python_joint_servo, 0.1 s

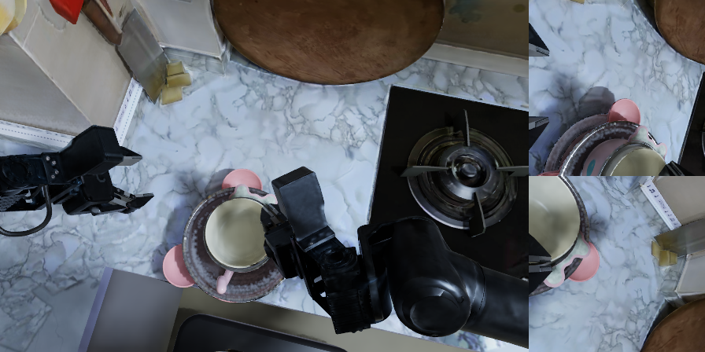R joints -42 -36 70 -132 -99 40 -65, 315 53 131, 48 49 -73, 62 -78 -10, 3. L joints -4 107 -35 -137 63 18 -7, 329 274 133, 40 -46 -79, -84 -52 -12, 58. Camera 167 33 782, 31 7 -95, 21 -98 0
right.servo_j([-0.736, -0.625, 1.214, -2.295, -1.731, 0.692, -1.132])
right.gripper.move(0.003)
left.servo_j([-0.061, 1.871, -0.612, -2.397, 1.097, 0.305, -0.119])
left.gripper.move(0.058)

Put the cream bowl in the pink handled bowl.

right.gripper.move(0.000)
left.gripper.move(0.059)
